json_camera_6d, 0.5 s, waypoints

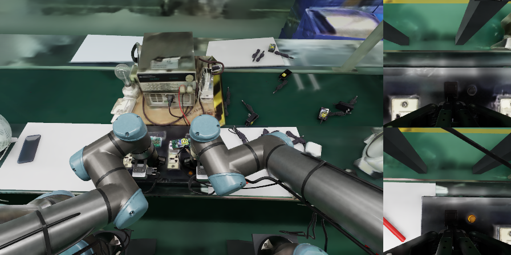R 35 163 693, 0 52 85, -100 -1 1, 0. L -157 158 701, 0 52 85, -100 -2 1, 1. Camera 755, 0 -53 -85
{"right": {"position": [0.035, 0.163, 0.693], "rotation": [-0.018, 0.851, -0.525, -1.000, -0.014, 0.012], "gripper": 0.000}, "left": {"position": [-0.157, 0.158, 0.701], "rotation": [-0.027, 0.851, -0.524, -1.000, -0.023, 0.013], "gripper": 0.001}}

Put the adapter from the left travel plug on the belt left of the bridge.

{"right": {"position": [0.035, 0.159, 0.687], "rotation": [-0.018, 0.851, -0.524, -1.000, -0.014, 0.012], "gripper": 0.000}, "left": {"position": [-0.157, 0.152, 0.693], "rotation": [-0.027, 0.850, -0.526, -1.000, -0.024, 0.012], "gripper": 0.000}}
